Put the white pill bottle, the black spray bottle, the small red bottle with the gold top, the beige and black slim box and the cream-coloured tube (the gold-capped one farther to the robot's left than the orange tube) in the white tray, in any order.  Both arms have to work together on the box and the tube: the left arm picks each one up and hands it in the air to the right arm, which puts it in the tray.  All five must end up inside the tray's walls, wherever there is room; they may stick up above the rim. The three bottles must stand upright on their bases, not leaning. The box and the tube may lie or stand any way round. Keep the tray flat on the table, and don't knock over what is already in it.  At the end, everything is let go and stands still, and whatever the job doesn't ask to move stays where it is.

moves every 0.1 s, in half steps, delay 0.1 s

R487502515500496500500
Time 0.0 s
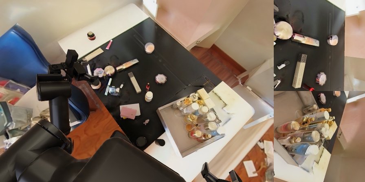C569 R588659228519557580597505474107e520629125 L441663346565560547560497420107e413655242

R476502532500492500500
R455502558499486498493e560502491
R441504576499482498493e582508495
R419508593497474499489
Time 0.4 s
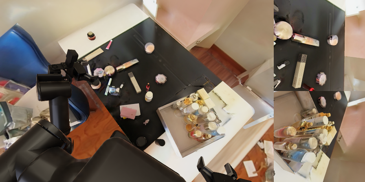C569 R581660238514558581598503481101e529631126 L441663346565560547560497420107e413655242

R412506606497470499493
R410500616499470498490
R413498617499470498493
R413498617501470497490
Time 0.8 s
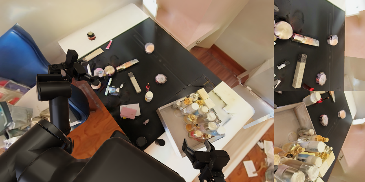C569 R564663258499561579600503500090e547641138 L441663346565560547560497420107e413655242

R413498617501470497493
R410500616499470498490
R413498617501472497493
R413500617501474497491e543518642
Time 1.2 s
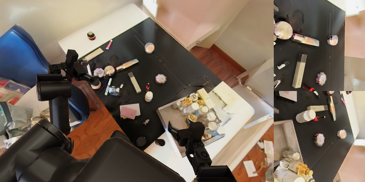C569 R549664277486562577599502517080e558650160 L441663346565560547560497420107e413655242

R414504616499474498494e533508640
R421516610498474496491
R422526608498474496493
R435536585499474498494
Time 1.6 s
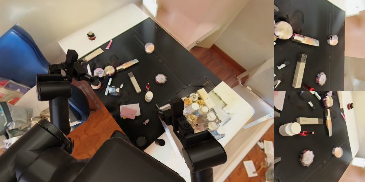C569 R530669302472563572593501535068e564651187 L441663346565560547560497420107e413655242

R451540569499476498500
R476542543498482496500
R486532527498488496500
R495518512
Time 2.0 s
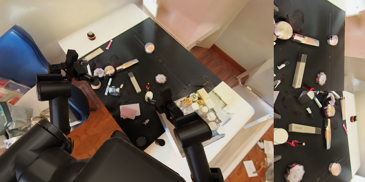C569 R524675311464564568588500547066e567648198 L441663346565560547560497420107e413655242

R497506504
hold
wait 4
R495512507
R491526513
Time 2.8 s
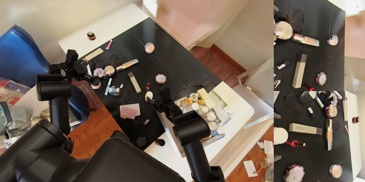C569 R523677313464564567588500548066e567648200 L441663346565560547560497420107e413655242

R483546520
R479558526
R480560523498500501495
R485554519498500501495
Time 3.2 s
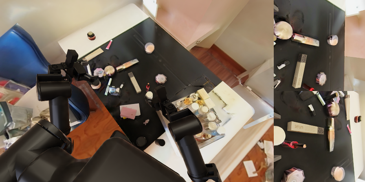C569 R520687318463564567588500548065e564649202 L441663346565560547560497420107e413655242

R489540514498500501493
R492530511
R496514506500500500460
R498506501500500500460e512494505
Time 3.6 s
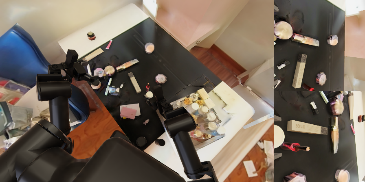C569 R518693320463564567588500548053e562649204 L441663346565560547560497420107e413655242

R500500500500500500460e513494505
R504500500499500498460
R503500501499500498460
R503500501500500500460
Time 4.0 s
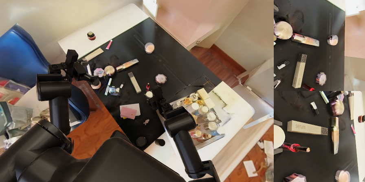C569 R518693320463565567588500548043e563648204 L441663346565560547560497420107e413655242

hold
hold
R502480499 L512504501502508504500
R502458499500498500490 L521508501502516508500
R502422504502494499490 L542516499503528516492
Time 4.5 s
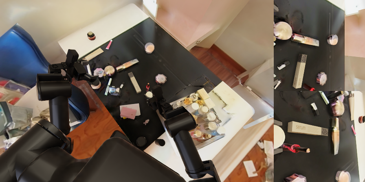C569 R518692319462565566587501549043e564648205 L442663346565561546558499419107e412654243

R504398504502490499490 L554522500505536520492e445476529
R508370503504486500490 L567528500505546524486e440470545
R513356500504484500490 L569532500506552530490
R544374472504480498490 L576532500506556530486
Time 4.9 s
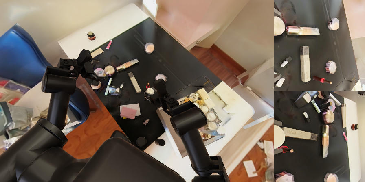C569 R518668318455565561582502557043e572642208 L454668347565570528529511405093e403649252

R571396445504478498490 L578528504508554530491
R604446422501484497490 L580528505508554530487
R609474413503484496490 L585530505508554530491
R608510407501484497490 L584532508508554530487
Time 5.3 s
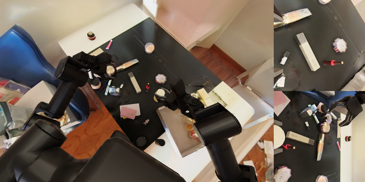C569 R534654304446564555572501570043e587632199 L470674348556582509489518402079e401643268

R603530405499482498490 L587534509508554530491
R579578430496490497490 L579536510510554529487
R556616455 L573536509510556529491
R517622471 L557536508510554529487
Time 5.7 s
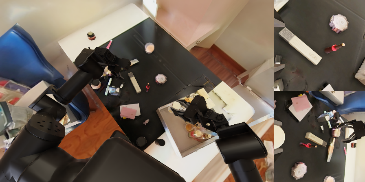C569 R549666291443564551566498575043e595627181 L485683348539592495449517415064e408638284

R503608483 L551536508510552529490
R496574496e475532494 L539538507510552529493
R496552496e478526495 L533538504507552528500e561468552
R497522499 L520532504507542523500e550470542
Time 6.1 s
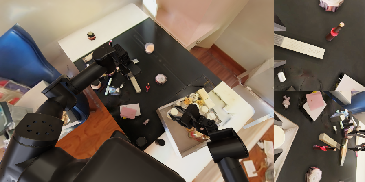C569 R550682289443565550566500575043e592630178 L491690349519598491423509437055e419634294

R500506500 L512528505508536521500
L506522504504526513500
L506518499503518510500
L503510501503508505500
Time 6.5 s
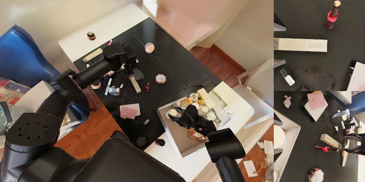C569 R550684289443565550566501575043e591632178 L493696350504600492409500458055e426630300

L504504498
hold
hold
hold
R498512501 L503516496
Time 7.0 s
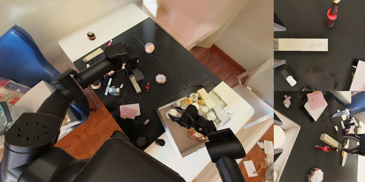C569 R550684289443565550566501575043e590632178 L493696350503600492409500459055e428630300

R498526501 L504530496
R496538497 L505546491498500501494
R494540496 L505554491498500501494
R494532496 L503554492498502501493
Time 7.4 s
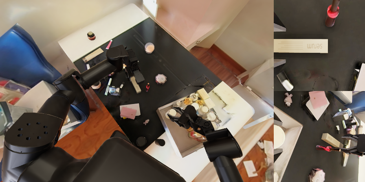C569 R549689289443565550566500575043e589633178 L494704349504600493409500458050e430631300

R496524497 L501552493
R499514498 L500538496
R499506498 L502528495
R499502498500500500516 L502514499500500500460
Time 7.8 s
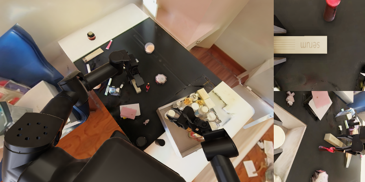C569 R549691289443565550566500575043e588634179 L494712349503600492409500459047e433632299

R499502498500500500516 L502504499500500500460
R499504498500500500514 L502500499500500500465
R501504497 L500500500500500500474
R501504497 L502500499500500500474
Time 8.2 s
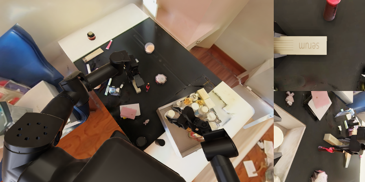C569 R549691289442564550566500575057e588635179 L495713348503600492409500459027e433632299

R501504497 L501500497500500500474
R501504497
R501504497
R502504499
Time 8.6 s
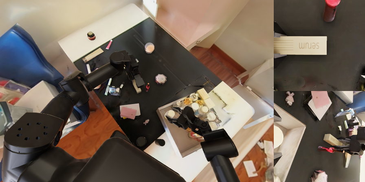C569 R549691289442564550566500575057e588634178 L495712348504600492409500459027e433632299

hold
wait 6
R503482496 L500482500
R506464495 L500462500
R512434496 L504432494492488493490
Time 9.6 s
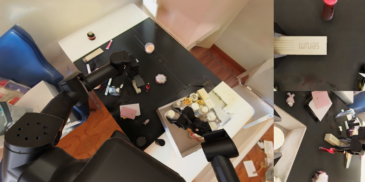C569 R549689288443565550566501575057e589633178 L495710347502600492408499460027e432632299

R513416498 L508412489483476488490
R509390509508496516500 L511394481478470486490
R503374516513492531500 L514382473475466486490
R505370529517494539500 L515374463473462482490
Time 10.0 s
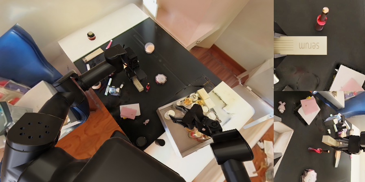C569 R549669289433556550563506578057e592630178 L497690342513596477418497442026e425632298

R500372536518494540500e488516521 L515376457471458481490e454490498
R483376542519492542500e475532539 L514380451471460483490e455484500
R468380547518492547500 L509380451476464487490
R445400552519490548500 L515382444475466486490
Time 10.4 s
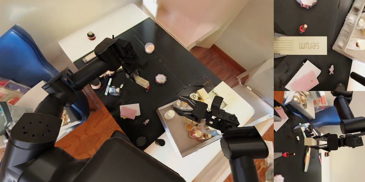C569 R546645296418527550555515582057e588634183 L500666331531588463437490423026e419631297

R432416556521490548500 L515386444477468485490
R427448547516492541500 L514404451480472486490e477482507
R432470538511492532500 L513418458482476486490e477476511
R448486526506494522500 L503444479492482493490
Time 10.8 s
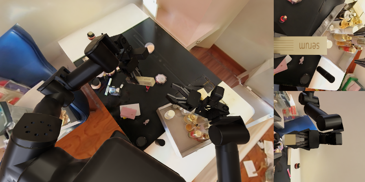C569 R533633305411497546545519587057e580641194 L503647320547577457454480414027e415630297

R462492519505496515500 L506458486495488494490
R485494510504500507500 L503476496498494496490e493486508
R492498502 L503488501e493488508
R500498500 L497494508
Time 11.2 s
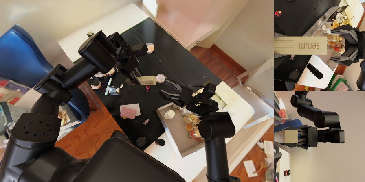C569 R528632308411490545543520588057e575644198 L503642318551575457457479412027e414628298

hold
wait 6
R482498509502500504495
R465496519503500505495
R443494528504502507491
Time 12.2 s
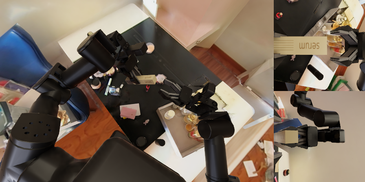C569 R526632309412489545543520588055e574644199 L503642318551575458457479412027e413627298

R434492533504502509494
R442490526504500507493
R456494519
R478496511502500499460
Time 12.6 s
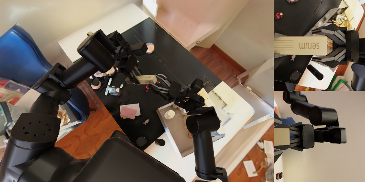C569 R515630315413484547543521588045e567647204 L503642318551575458457479412027e413627298

R490498503502498499460
R498500501500500500467
R498500501500500500469
R497500499500500500469
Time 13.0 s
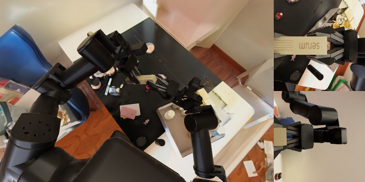C569 R514630315413484546543520588032e567647205 L503642318551575458457479412027e413627298

R497500499500500500469
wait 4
L502500499500500500533
L502500499500500500533
L500500500500500500528
L500500500500500500510
hold
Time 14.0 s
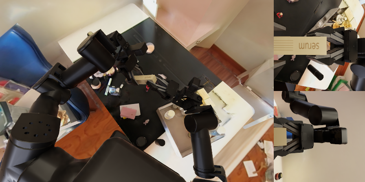C569 R514630315413484546543520588032e567647205 L503642318551575458457479412057e413627299

hold
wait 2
L493484508
L486468516
R516504492 L462462541503492501500
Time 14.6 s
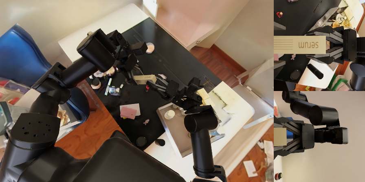C569 R514630315413484546543520588032e567647203 L502640318550575457456479413058e411625299

R531506482 L442460560505486502500e448446512
R557512463496506491490e543490452 L420490577512476505500e422448496
R571516449490510485490e557484430 L402520591518468509500
R585524427482518473490 L397546584515466508500
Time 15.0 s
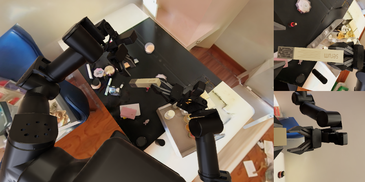C569 R521631310413487548545521587032e572645198 L491637329553578467467483407058e403619299

R586526413477524467490 L397556580512466507500
R589526400472526460490 L398560577512466507500e439488457
R586526398471528459490 L398558577513466509500e447490461
R587524397473528458490e545428380 L394558579512466512500
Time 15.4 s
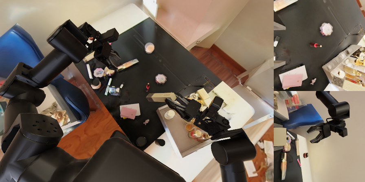C569 R538636294423516562564522574032e585636176 L472648346554583487490492401058e391617291

R587528395471528459490e532422388 L396558578512468510500
R586526398471528459490 L396556578512468507500
R587528395470528457490 L396556578512466507500
R577540407470528457490 L398558575512466507500
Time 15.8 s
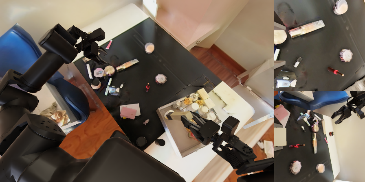C569 R557642271450553569585512552032e592620153 L449661364548587510515503401058e386618285

R568552415468528458490 L401556575512468507500
R549576436480518474490 L399554576514468506500
R535594454492506488490 L400552578514466506500
R511604468494502501490 L401556575512468507500
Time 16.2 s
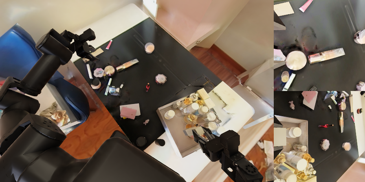C569 R569655259473569567592498540032e590613143 L430673379538588528536514408058e387622283

R502596481495502503490 L404556576512472505500
R496568491 L415570567512472505500e538530515
R496548493 L423580560512468507500e547534515
R499522498 L451582542511468504500
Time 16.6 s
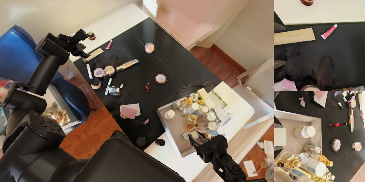C569 R569669257472570565592500539032e587614139 L411686393525586544553526419058e392627285

R499508498 L469574528511472504500
L491558513508480503500
L501544502505486502500
L503522501503494501500
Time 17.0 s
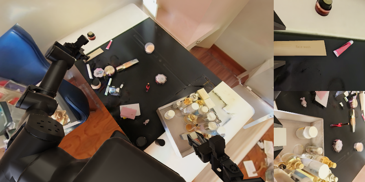C569 R569670257472571565592501539032e587614139 L406696397516584552563532429058e398632285

L499510498
hold
hold
hold
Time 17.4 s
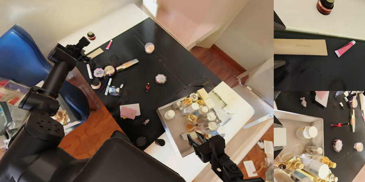C569 R569670257472571565592501539032e588613139 L407699397515584553564532431058e400633286

R497504499500492500490 L498512505496500497500
R492506497500482500490 L500524509496498496500
R480514492500470500490 L502532513496498496495
R472520489499464498490 L504536513496500497495
R466526485497454499490 L503538514499500498494
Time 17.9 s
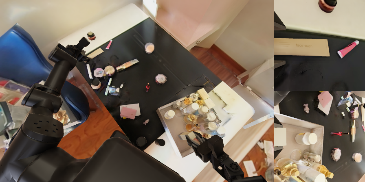C569 R565672256461570559583500555032e591611142 L406705399517585550565529430055e404631290

R464526486498446501490 L505534515
R475524490500448500490 L505530511
R482520495500452500490 L505524511
R488512499502460499490 L504512507500500500460
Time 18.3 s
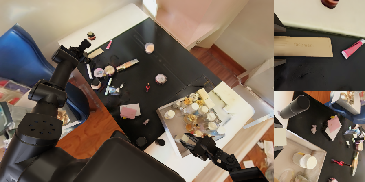C569 R559677253443571542560501580032e594611148 L406710401517584551565529430052e409630294

R493506504502468499490 L504502504499500498460
R495508503500480500490 L503498501500500500460
R497510504500490500490 L503500501500500500461
R498506501500494500522 L502500499500500500461
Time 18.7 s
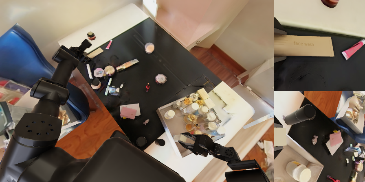C569 R558679253436571531544500590032e594616153 L406711402517585550566528430039e411629296

R500502500501498502522 L502502499500500500461
R499500498501500502519
R499502498500500500506
hold
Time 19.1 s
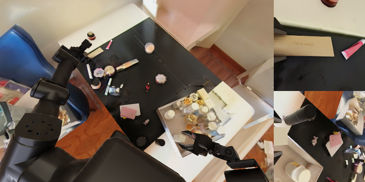C569 R557679253435570530542500591052e594617153 L406711402517585550566528430039e410629296

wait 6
R504482498 L499480498
R507464496 L501460497
R510438506 L498426492501508493490
R510422515 L498406483501514488490
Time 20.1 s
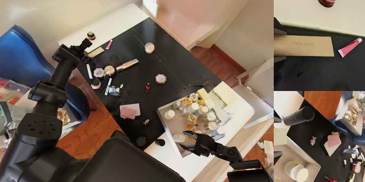C569 R558674253435570530542500591053e595615153 L409706401519585549565527429039e407630293

R498410550504502518506 L497384472502520486490
R487406578511504535506 L504374462500524482490
R479416602514506542509 L522382449502528481490
R473426609511506541506e471586590 L542394437501530479490
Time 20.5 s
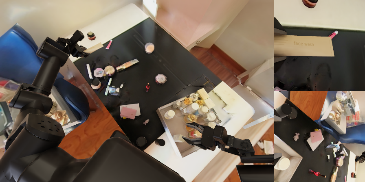C569 R556656265424555534544505590060e595621162 L413681393540580544553518417039e393628283

R464430612510504539509e467580601 L567422423501530479490
R462428612510504539506 L577436420502526481490
R453432608511504541509 L589454414499526480490
R442436604511504541506 L594462414499526480490e504536454
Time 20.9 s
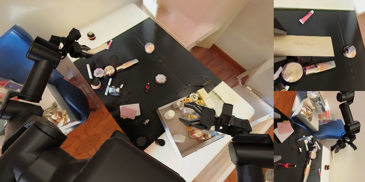C569 R548642287413529540545511589070e587635180 L430668376560573532537511408039e387629274

R428448593510504542505 L596464415499526480490e513538458
R419456584510504544500 L599462416500524478490
R423470565508504539500 L598460418501526479490
R430480548507502532500 L597462417501526479490
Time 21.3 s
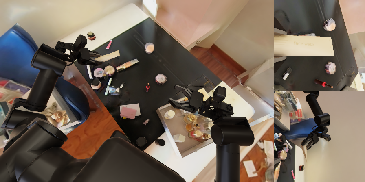C569 R536634303410504544544517588074e578642194 L449663361573565521522506403039e388635267

R450490529504502522500 L599464416501526479490
R461496517503502514500 L603468411498528479490
R481500507501500506500 L604470409497530479490
R492502502 L605468410498530479490
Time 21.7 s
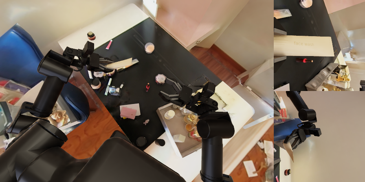C569 R526632309411491545543520588074e570647199 L471655342585552504502504400039e392640262

L602466414499528480490
L602466414499528480490
L588470425500524482490e541528493
L575474439499520485490e540526496
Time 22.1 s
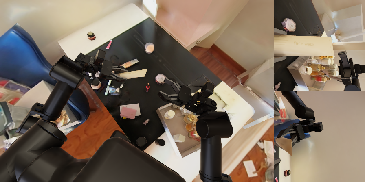C569 R526632309411491545542520588074e569647199 L490649326590541487484504401039e397644261

L553480458499514489490
L537484471501510493490
L519490484500506496490
Re510496497 L510494493
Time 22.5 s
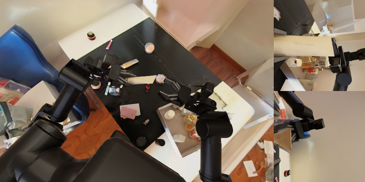C569 R526632309411490545542520588074e569647199 L498647319591536481478505403039e402647261

Re510496497 L502496499
hold
hold
hold
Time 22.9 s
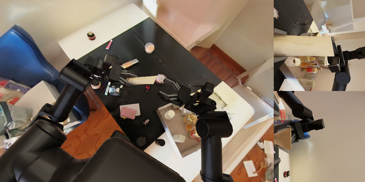C569 R526632308411490544542520588074e570646200 L498646319591536481477505403039e402647261

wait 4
R485496510
R468494520501500502500
R447492528504498503493
R440492532504496503493
R448490526503498501491
